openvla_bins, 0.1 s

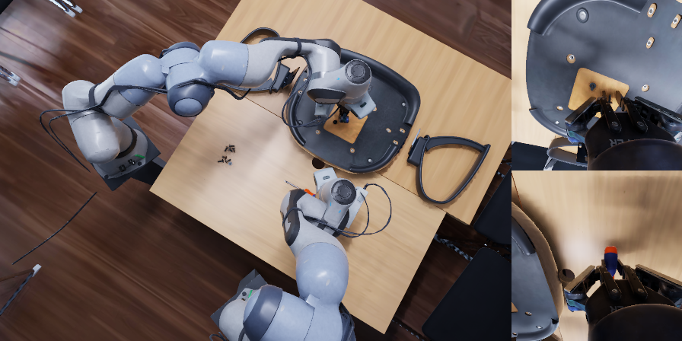R 232 106 1292, 0 14 99, -49 86 -13, 31. L 316 -216 1299, 12 14 98, 12 -98 13, 28. Camera 1347, 0 -15 -99

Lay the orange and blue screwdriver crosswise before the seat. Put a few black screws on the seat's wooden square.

128 129 132 128 128 128 0 127 127 120 128 128 128 81
